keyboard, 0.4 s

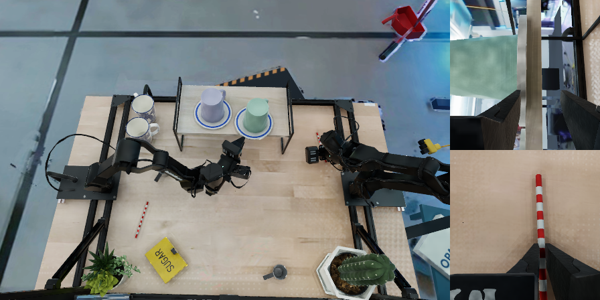R 386 1014 448, -8 82 57, 99 0 15, 5. L 60 888 420, 55 0 84, 0 100 0, 31. Camera 1026, 0 92 40, 100 0 0

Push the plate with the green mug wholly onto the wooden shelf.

R> x5 L> d15 w24 e1
